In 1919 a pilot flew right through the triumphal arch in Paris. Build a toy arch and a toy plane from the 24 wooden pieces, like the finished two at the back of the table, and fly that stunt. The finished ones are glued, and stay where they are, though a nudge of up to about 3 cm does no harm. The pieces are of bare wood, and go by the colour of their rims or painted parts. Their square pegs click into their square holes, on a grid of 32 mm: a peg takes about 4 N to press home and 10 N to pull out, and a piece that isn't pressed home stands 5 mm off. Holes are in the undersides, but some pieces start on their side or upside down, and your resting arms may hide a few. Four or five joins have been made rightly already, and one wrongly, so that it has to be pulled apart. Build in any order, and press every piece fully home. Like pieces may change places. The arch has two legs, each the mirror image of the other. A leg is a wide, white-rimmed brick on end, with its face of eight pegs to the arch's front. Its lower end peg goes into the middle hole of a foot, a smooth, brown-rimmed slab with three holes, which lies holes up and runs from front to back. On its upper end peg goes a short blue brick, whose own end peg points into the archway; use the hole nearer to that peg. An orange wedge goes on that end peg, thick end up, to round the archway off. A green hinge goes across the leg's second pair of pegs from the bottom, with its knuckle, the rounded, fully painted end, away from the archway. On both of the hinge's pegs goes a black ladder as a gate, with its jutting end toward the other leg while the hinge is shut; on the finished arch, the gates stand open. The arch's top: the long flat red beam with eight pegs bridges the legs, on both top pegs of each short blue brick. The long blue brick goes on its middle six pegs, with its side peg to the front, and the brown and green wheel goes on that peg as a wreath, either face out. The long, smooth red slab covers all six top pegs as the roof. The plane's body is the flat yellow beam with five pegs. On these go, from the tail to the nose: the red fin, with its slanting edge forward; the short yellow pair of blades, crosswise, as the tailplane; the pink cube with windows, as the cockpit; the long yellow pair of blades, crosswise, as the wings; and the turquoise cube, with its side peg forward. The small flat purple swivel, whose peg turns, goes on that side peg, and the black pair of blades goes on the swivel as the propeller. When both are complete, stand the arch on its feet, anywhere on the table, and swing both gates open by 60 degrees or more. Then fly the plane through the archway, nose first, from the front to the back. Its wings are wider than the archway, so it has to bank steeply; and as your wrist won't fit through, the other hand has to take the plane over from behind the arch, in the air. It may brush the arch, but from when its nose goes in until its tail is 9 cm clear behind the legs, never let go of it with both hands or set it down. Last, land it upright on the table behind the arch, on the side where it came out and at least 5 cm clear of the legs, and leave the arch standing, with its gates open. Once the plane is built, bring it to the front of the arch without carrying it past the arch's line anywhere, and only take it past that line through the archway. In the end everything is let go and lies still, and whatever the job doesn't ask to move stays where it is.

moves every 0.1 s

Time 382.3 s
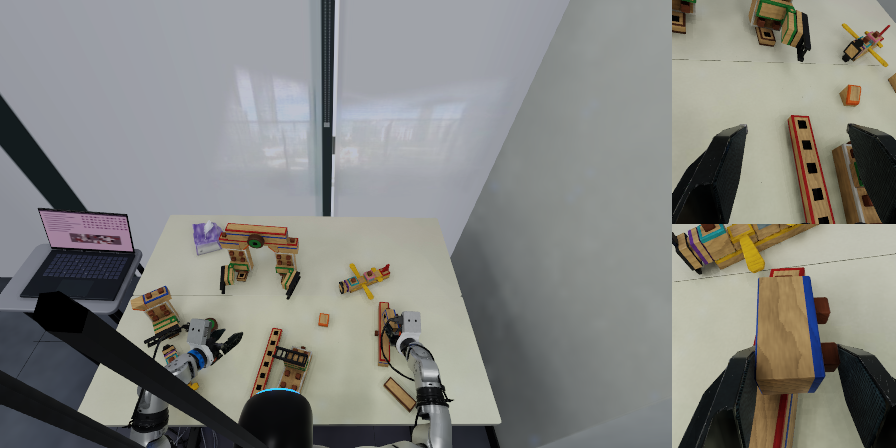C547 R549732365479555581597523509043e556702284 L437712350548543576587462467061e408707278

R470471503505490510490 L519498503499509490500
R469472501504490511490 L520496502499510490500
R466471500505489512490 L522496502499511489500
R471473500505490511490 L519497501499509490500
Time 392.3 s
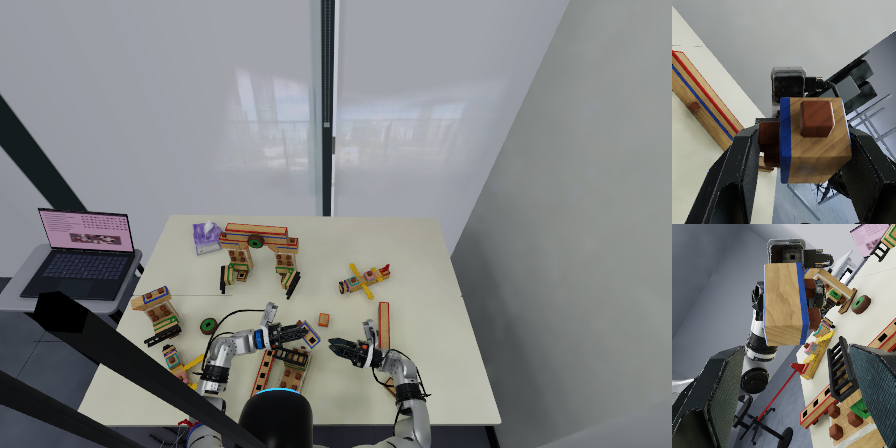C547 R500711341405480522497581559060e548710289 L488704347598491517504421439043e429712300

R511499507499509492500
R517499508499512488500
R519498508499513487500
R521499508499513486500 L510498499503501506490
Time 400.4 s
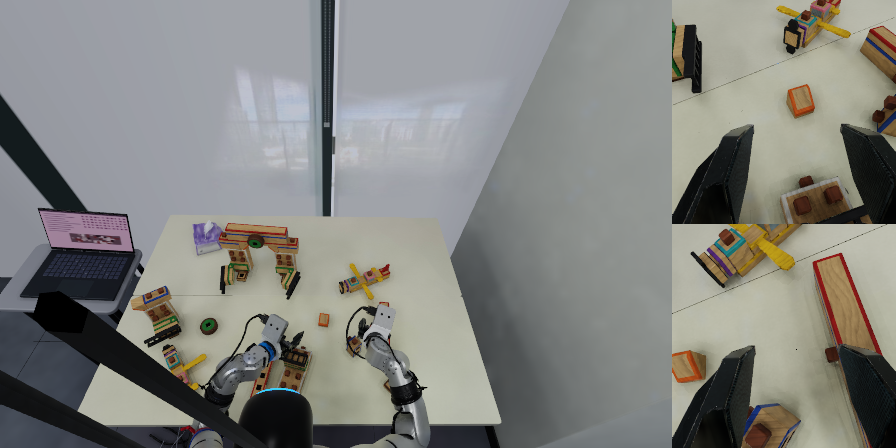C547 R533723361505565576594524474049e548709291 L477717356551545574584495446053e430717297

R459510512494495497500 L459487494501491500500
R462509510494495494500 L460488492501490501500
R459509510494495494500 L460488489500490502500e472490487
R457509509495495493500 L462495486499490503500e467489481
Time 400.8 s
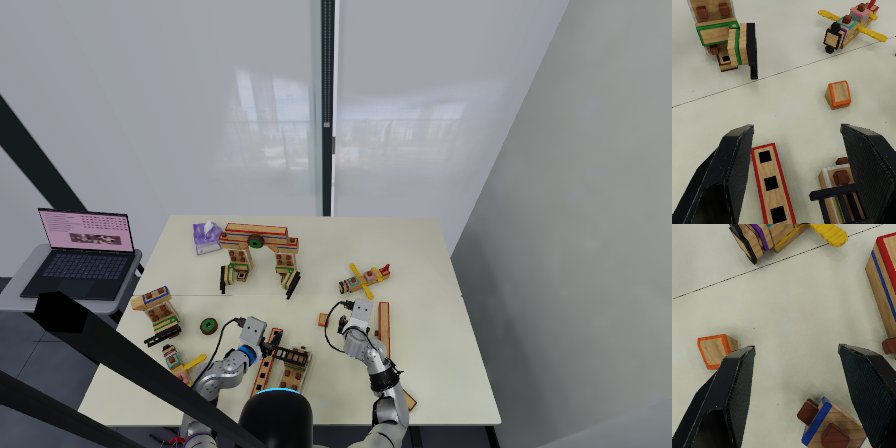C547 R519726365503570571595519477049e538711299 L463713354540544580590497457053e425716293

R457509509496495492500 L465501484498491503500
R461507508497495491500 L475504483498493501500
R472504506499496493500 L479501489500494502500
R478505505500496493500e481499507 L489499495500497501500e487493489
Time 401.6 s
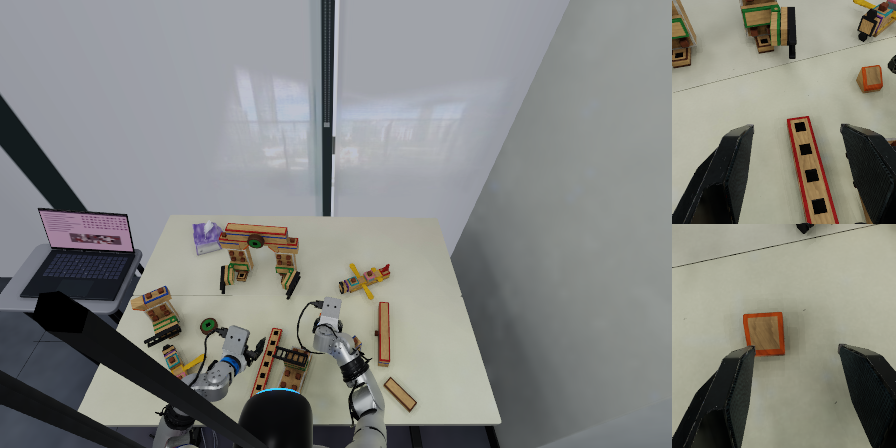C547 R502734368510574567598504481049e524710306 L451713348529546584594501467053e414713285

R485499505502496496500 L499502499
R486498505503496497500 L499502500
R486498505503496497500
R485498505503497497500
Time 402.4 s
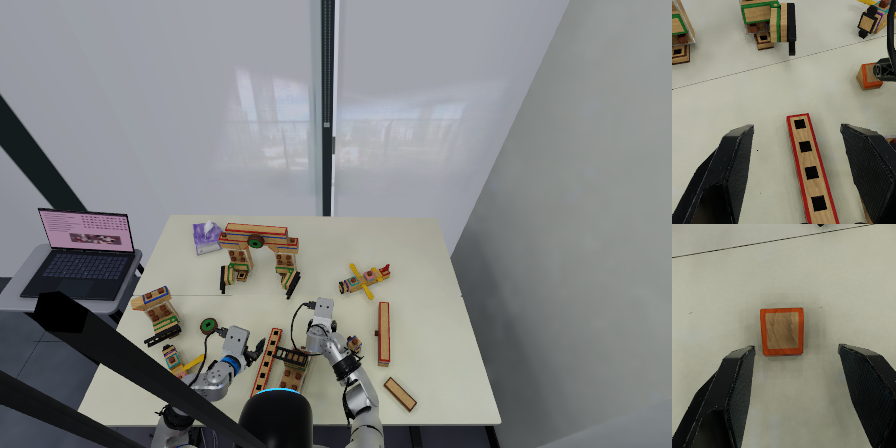C547 R499737370512574566598500482049e521710307 L450714348529547583594501467053e414712285

R492492503503497499500
R492492503503497499500
R494494502502497499500
R496496501
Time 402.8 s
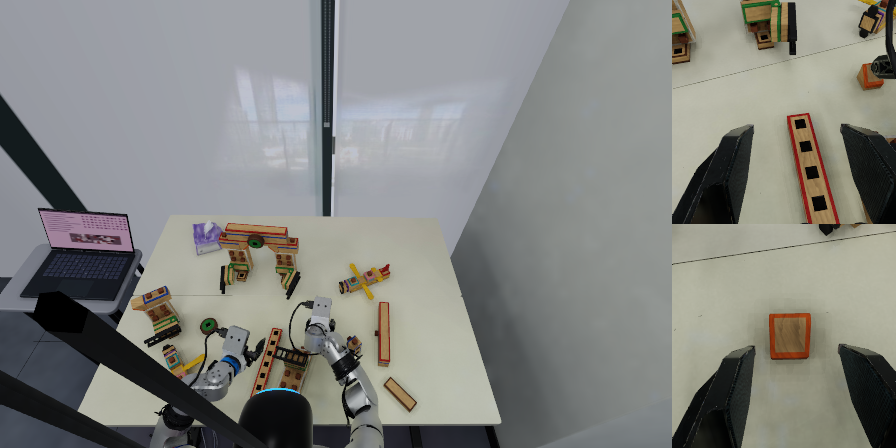C547 R497735370511572568599500484049e520709307 L451714348529547583594501467053e413712284

R497498500
R499498500
hold
hold
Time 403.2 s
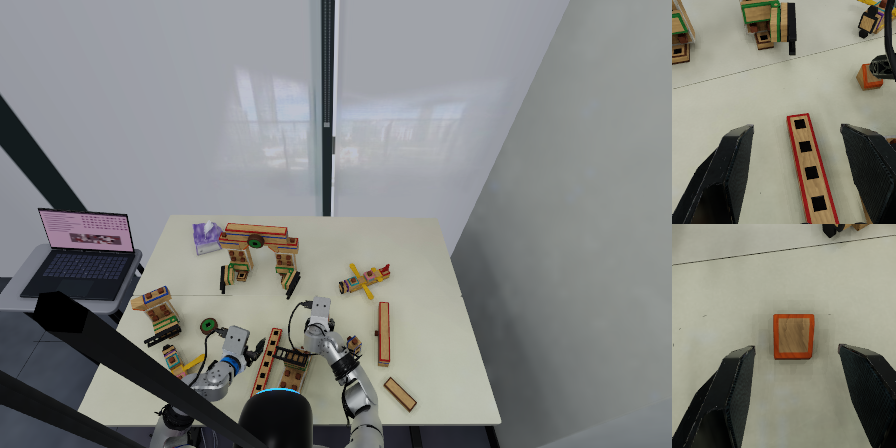C547 R497735370510572569599499485049e520709307 L451714348529547583594501467053e413712284

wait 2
R501510504500501500500
R502517507500502501500
R503521508
R503519507
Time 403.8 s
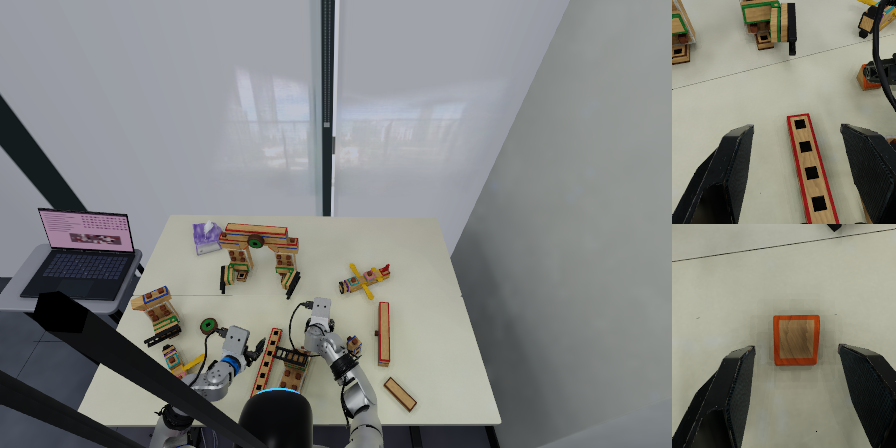C547 R497740372510572569599500484049e520709307 L451714348529547583594501467053e413712284

R503517506
R503514505
R502511504
R501508503
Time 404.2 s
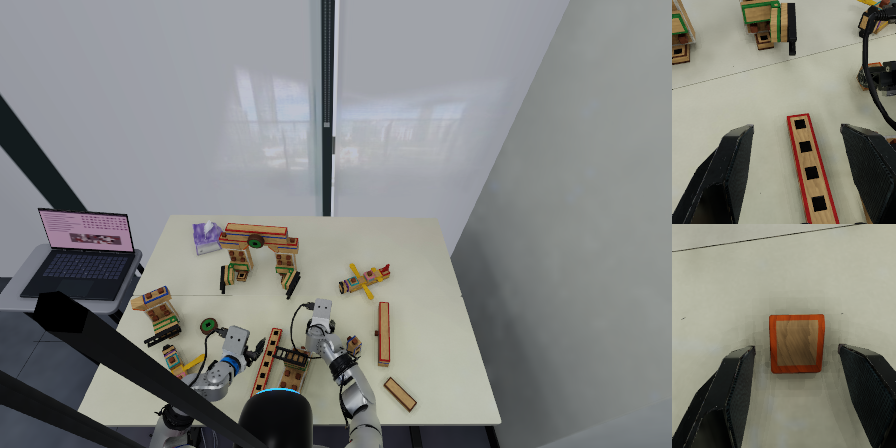C547 R497744374511572568599500484049e519709307 L451714348529547583594501467053e413712284

R501508503
R501508503
R502509503
R502508503
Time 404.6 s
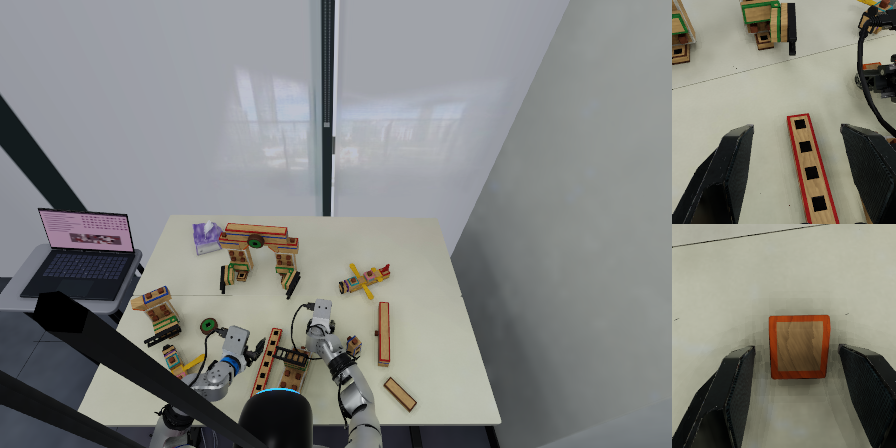C547 R498746375511572568599501484049e518709308 L451714348529547583594501467053e413712284

R501505502500501499460
R501502501501500499460
R501501500501500499465
R501501500500500500470
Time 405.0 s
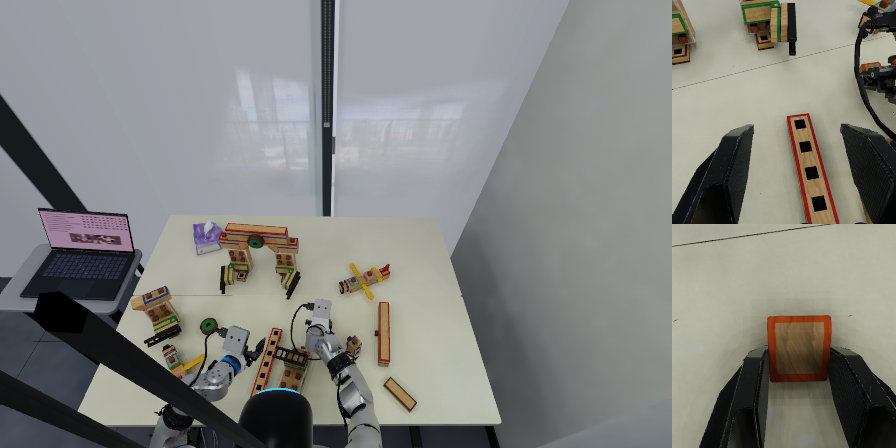C547 R497746375511572569599500484031e517709308 L451714348529547583594501467053e413712284

R502502500500501500470
R502502499500501500470
R502502499
hold
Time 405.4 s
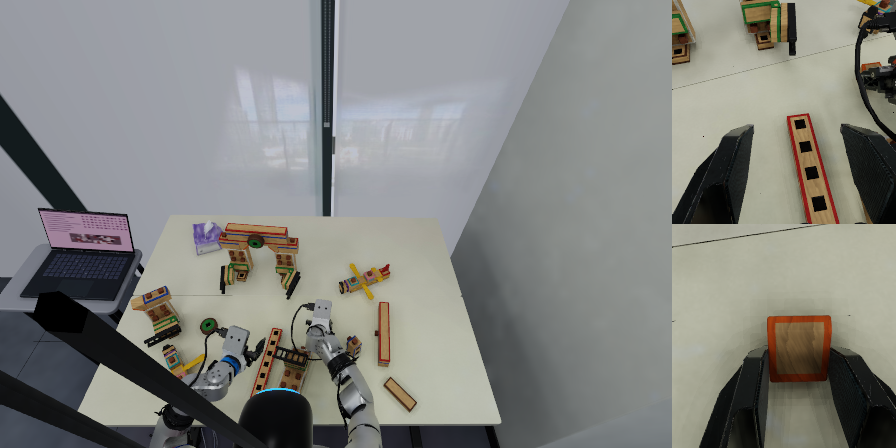C547 R498747375511571569599500484031e517709308 L451714348529547583594501467053e413712284

hold
hold
R500495500
R500489500
R500480500
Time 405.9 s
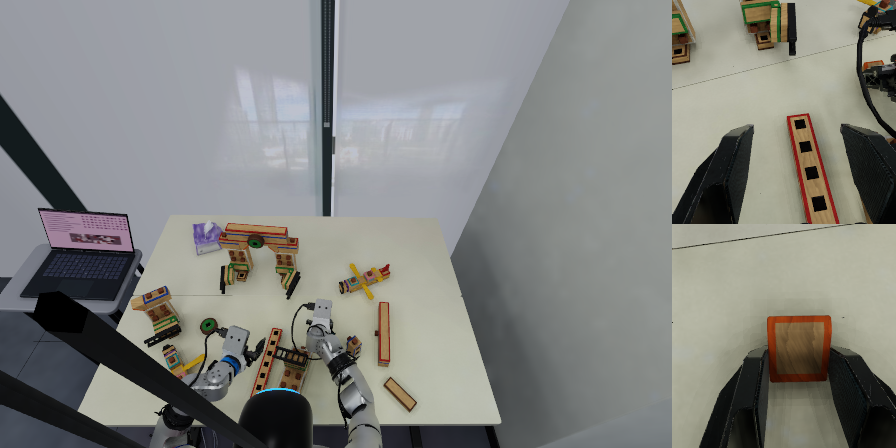C547 R499745375513571569599499483031e518709308 L451714348529547583594501467053e413712284

R499472502500498501490
R502464507504492503490
R505461511508486505490
R508461510509482505490
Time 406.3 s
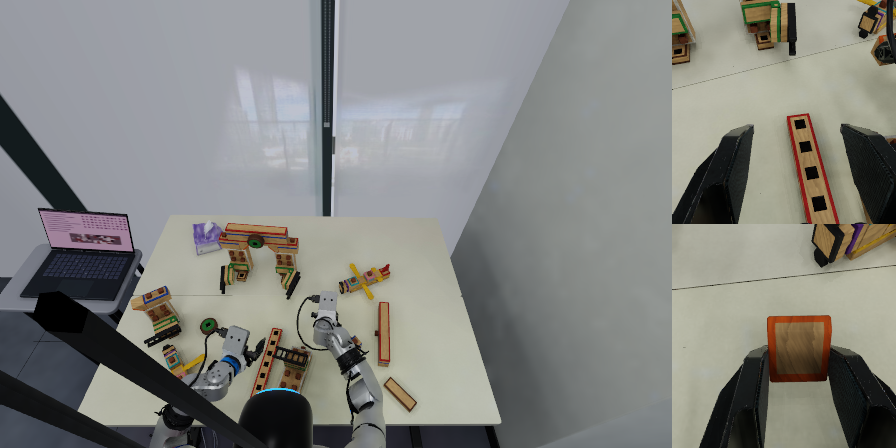C547 R502736377508568572599500489031e523706309 L451714348529547583594501467053e413712284

R505465507509479505490
R505469501507478503490
R506472497507477503490
R507478489504477501490
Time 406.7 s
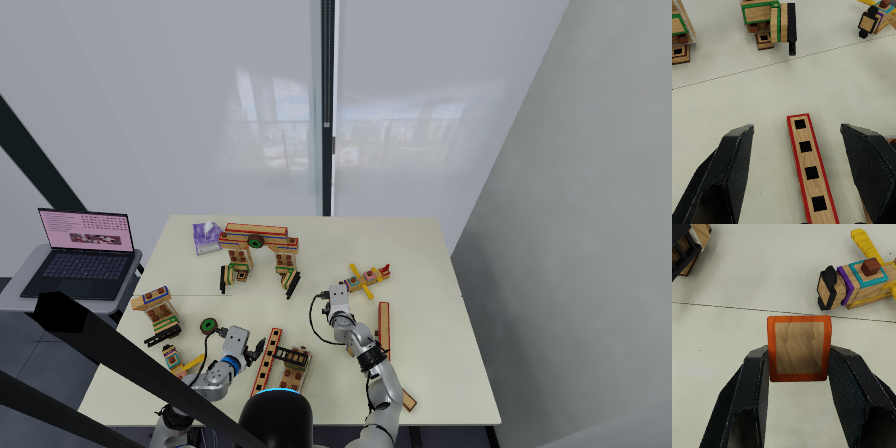C547 R506724379485561578599502517031e535701307 L451714348529547583594501467053e413712284

R508481484502477500490
R508484478500477498490
R509488474498477498490
R511493470496479497490
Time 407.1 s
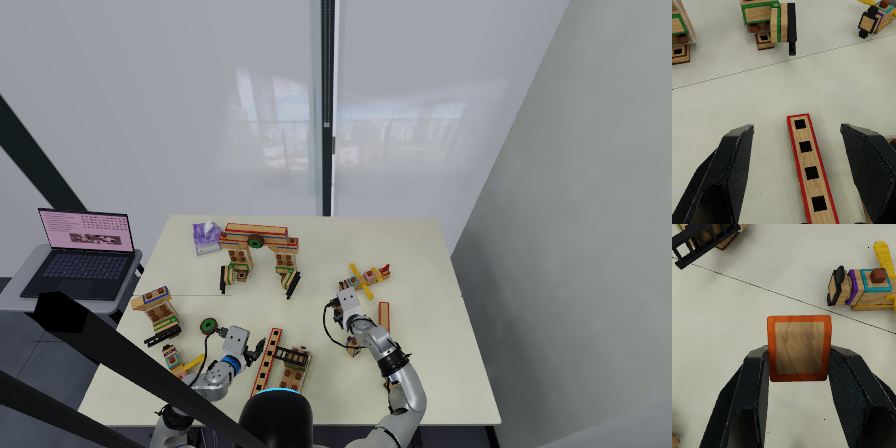C547 R510720371466562571590500543031e545696303 L451714348529547583594501467053e413712284

R511496471495482497490
R508498476495487497490
R506501482496491498490
R506503486496493499490
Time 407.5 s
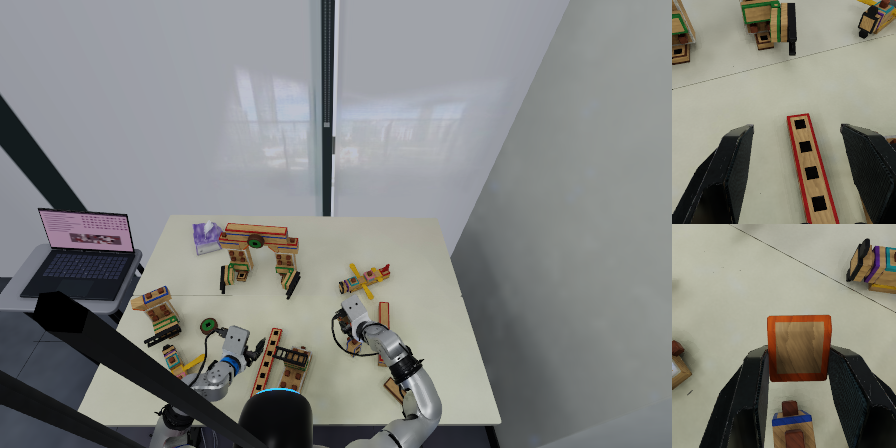C547 R513721363458568560582500557031e551692298 L451714348529547583594501467053e413712284

R507504489497495499490
R506502492498497500490
R505501494499498500490
R505499495499498500490
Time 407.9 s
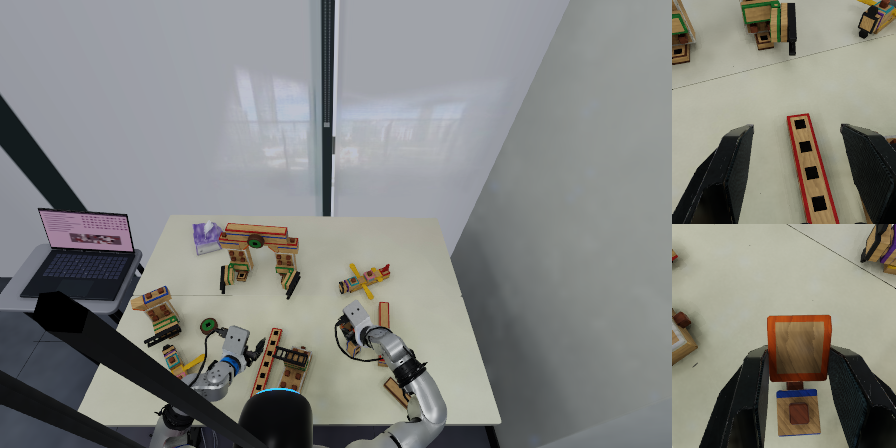C547 R514723359456571555579501561031e553691297 L451714348529547583594501467053e413712284

R505499495499498500490
R505500495499498500490
R505499496
R504498499
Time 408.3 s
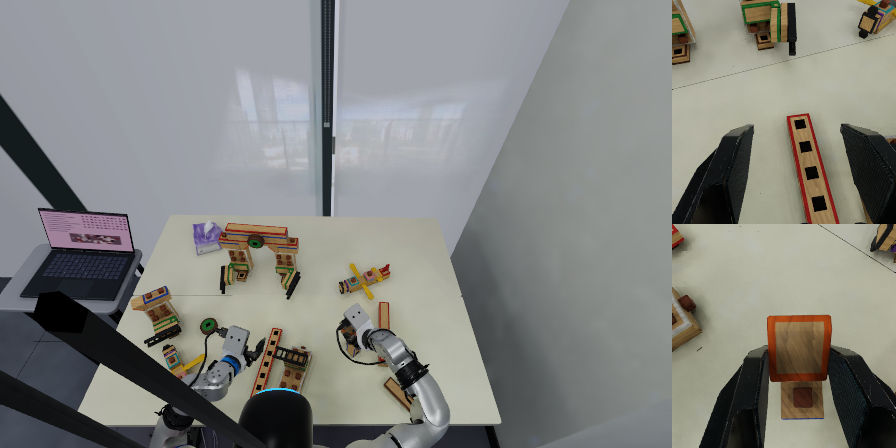C547 R515725357455573552577502564031e554690295 L451714348529547583594501467053e413712284

R503496502
R503495503
R503495503
R503495504
R503495503
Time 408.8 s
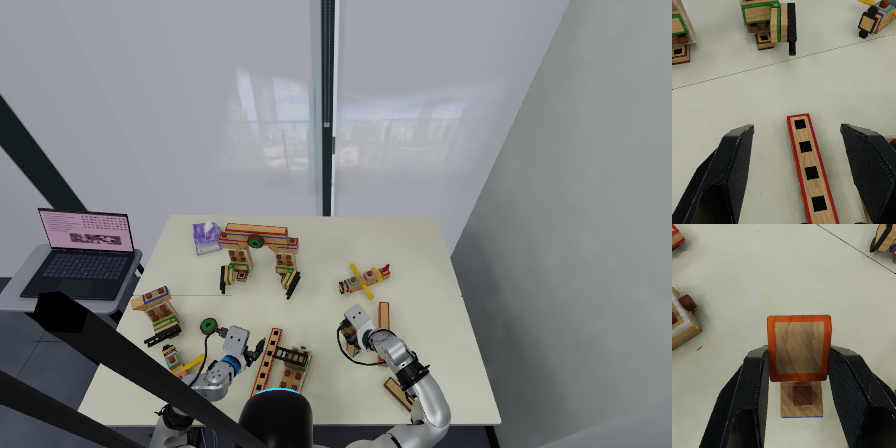C547 R515724357455572552577502564031e554690295 L451714348529547583594501467053e413712284

R502497502
R502498502
hold
hold
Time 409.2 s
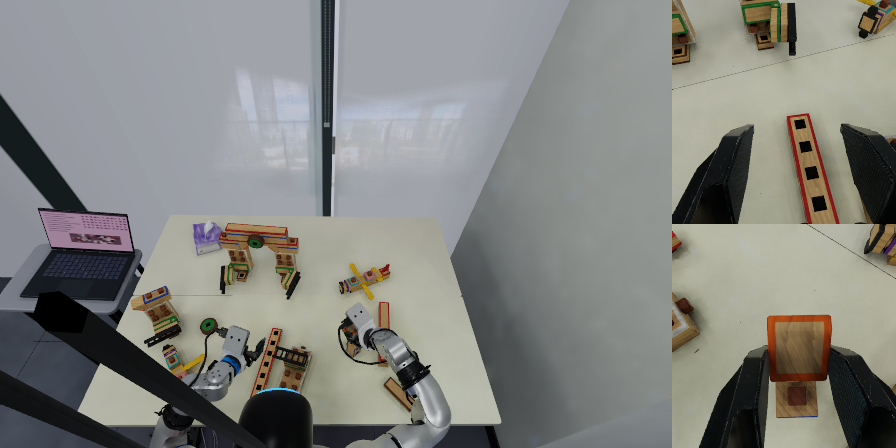C547 R516723357455572553577502563031e554690295 L451714348529547583594501467053e413712284

hold
hold
R503502496
R506504493
R507505490
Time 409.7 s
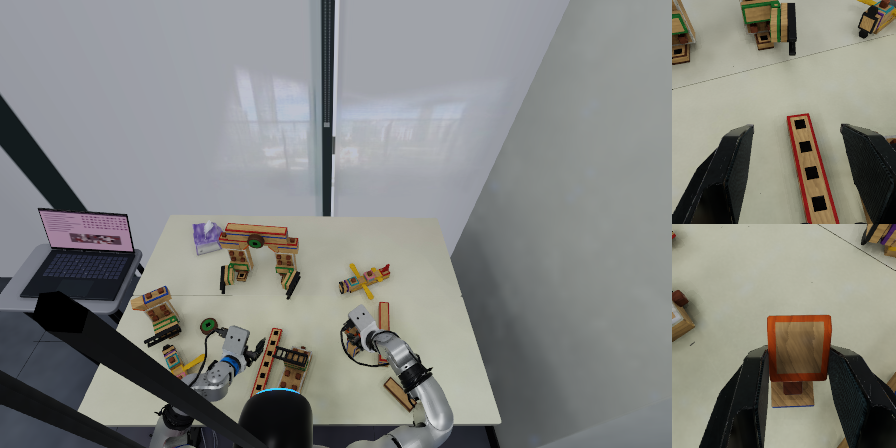C547 R518725356456572553578501563031e555690293 L451714348529547583594501467053e413712284

R505502491
R504501493501498500490
R503501494
R502502494
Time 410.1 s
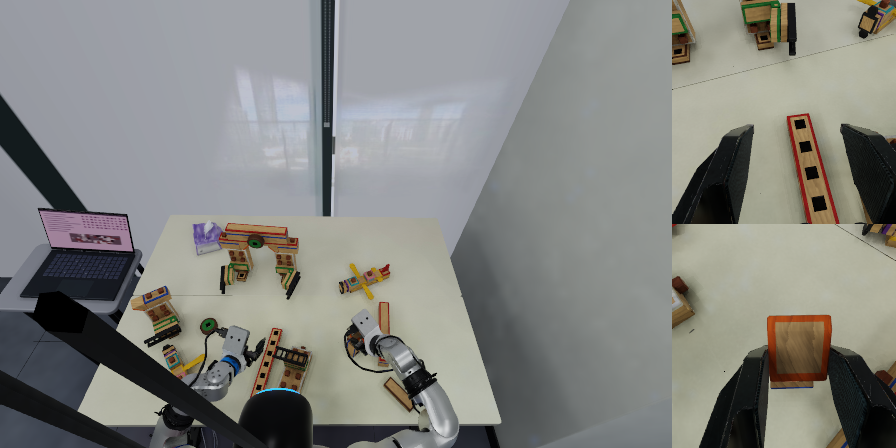C547 R520726353455572553577501563031e557689290 L451714348529547583594501467053e413712284

R501503496
R500504498
R499504499
R499504499
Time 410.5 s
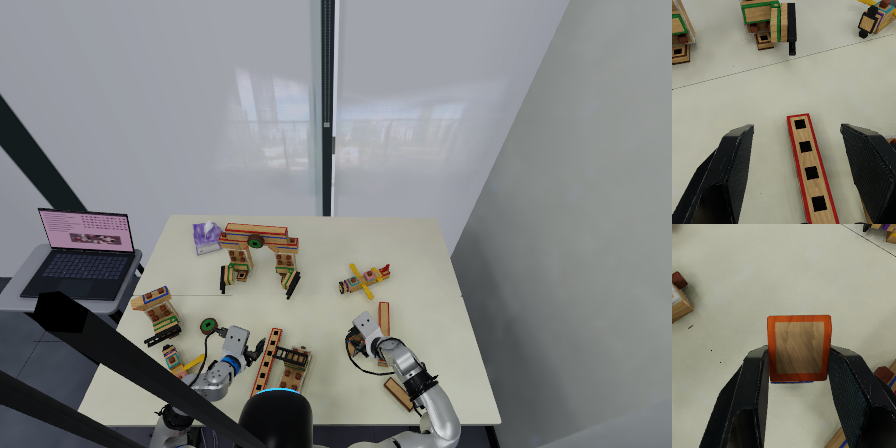C547 R520727353455572553577501564031e557690289 L451714348529547583594501467053e413712284

R499503499
R499503498
R499503498
R499503498
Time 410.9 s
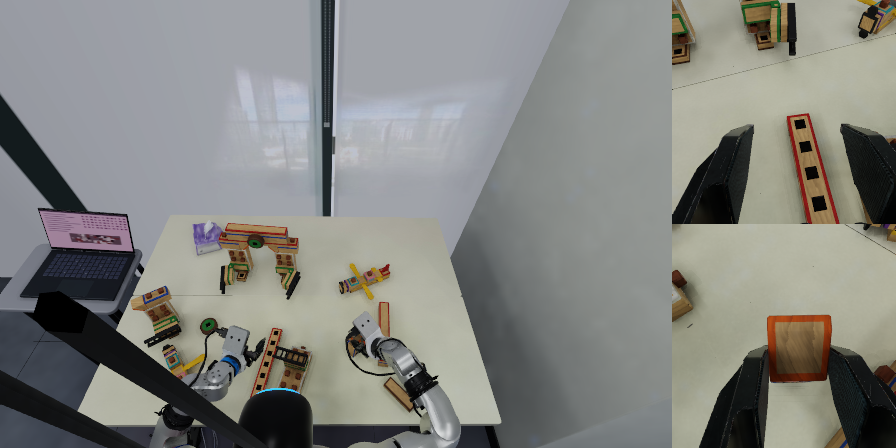C547 R520727353455572553577501564031e557690289 L451714348529547583594501467053e413712284

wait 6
R500501500
hold
R500501501
R500501501
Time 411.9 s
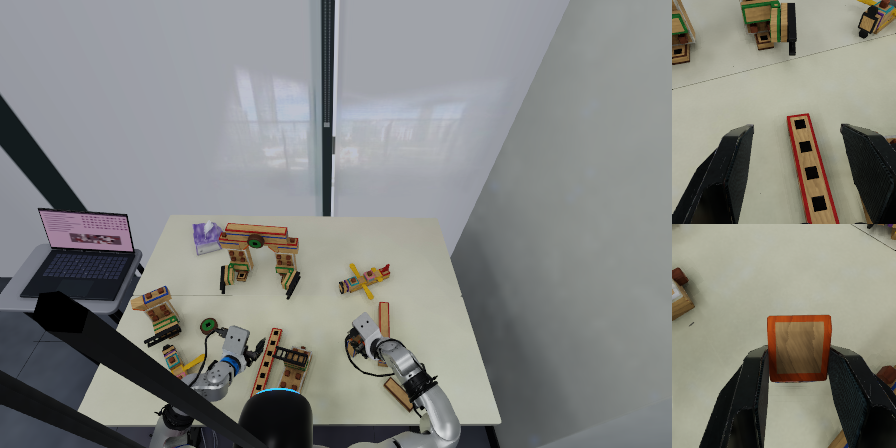C547 R520728352455572553577501564031e557690289 L451714348529547583594501467053e413712284

hold
R501501501
hold
hold
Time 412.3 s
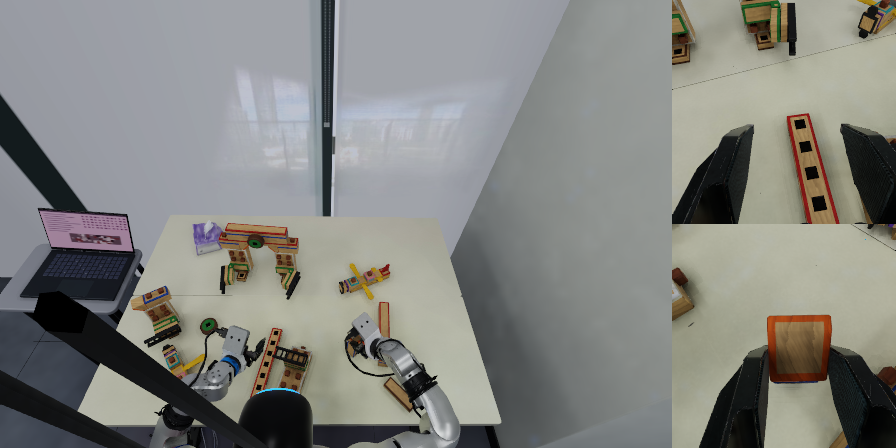C547 R520728353455572553577501564031e557690289 L451714348529547583594501467053e413712284

hold
hold
R501502500
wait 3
R500501500
R500502500
